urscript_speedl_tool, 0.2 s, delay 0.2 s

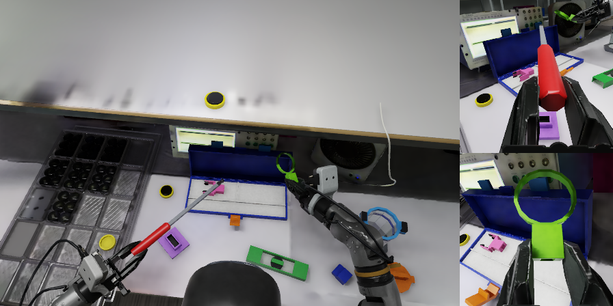R 159 678 395, -48 36 80, 87 33 37, 22. L -184 677 227, 72 -2 69, 69 6 -72, 18. Camera 820, 1 82 58, 100 -1 0

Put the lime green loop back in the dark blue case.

speedl(in_tool([-0.084, -0.035, 0.085, 0.36, -0.55, -0.75]), a=5) # right
rq_move(255) # right
speedl(in_tool([0.001, 0.001, 0.003, 0.00, 0.00, -0.01]), a=5) # left
rq_move(255) # left
